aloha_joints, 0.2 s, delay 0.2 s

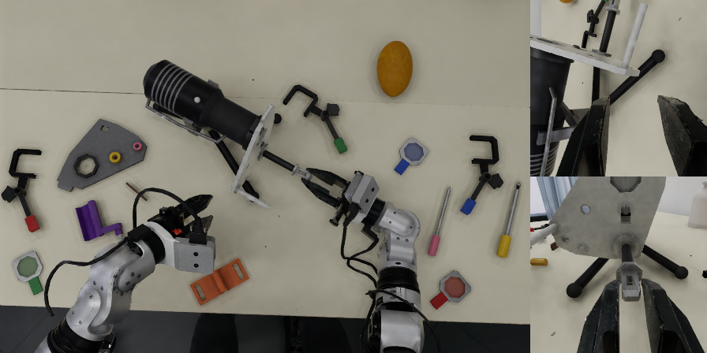R joints -35 -12 -8 52 12 -24 71, 344 -57 63, 47 88 1, 88 -47 0, 13. L joints -9 53 -4 -37 16 13 -53, 273 106 121, 57 -57 -59, -70 4 -72, 33. Camera 144 13 840, 25 1 -97, 3 -100 0
[-0.161, 0.930, -0.076, -0.653, 0.274, 0.224, -0.928, 0.40, -0.616, -0.210, -0.133, 0.902, 0.213, -0.413, 1.244, 0.16]

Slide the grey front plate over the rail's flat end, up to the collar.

[-0.161, 0.930, -0.076, -0.653, 0.274, 0.224, -0.928, 0.42, -0.607, -0.207, -0.128, 0.878, 0.212, -0.404, 1.234, 0.42]
